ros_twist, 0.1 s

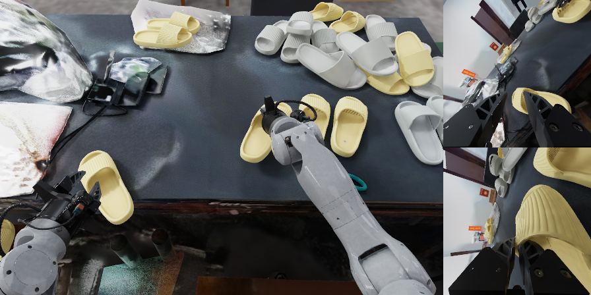R 661 -287 108, 86 -8 -50, -51 -14 -85, 5. L 513 199 191, 86 -31 -41, -52 -50 -69, 30. Camera 107 11 771, 57 -17 -81, -29 -96 0

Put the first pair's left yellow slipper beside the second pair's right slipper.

right_twist: {linear: {x: 0.079, y: -0.050, z: -0.034}, angular: {x: 0.00, y: 0.08, z: 0.62}}
right_gripper: {position: 0.000}
left_twist: {linear: {x: 0.000, y: 0.000, z: 0.000}, angular: {x: 0.00, y: 0.00, z: 0.00}}
left_gripper: {position: 0.030}
